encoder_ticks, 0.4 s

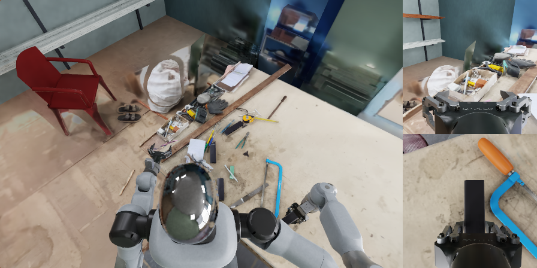R joints -157 31 98 117 -10 36 -74, 113 -482 48, -11 19 -98, 87 50 0, 42. L joints 85 -78 -34 -116 -12 27 4, 542 219 102, 95 -14 -28, -14 -99 3, 102. Camera -147 -31 1220, 56 1 -83, 1 -100 -1
258,2396,3165,3380,1935,2455,1208,42,3010,1156,1664,728,1908,2350,2093,102

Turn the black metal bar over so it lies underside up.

264,2372,3197,3404,1958,2415,1246,0,3010,1156,1664,728,1908,2350,2093,102
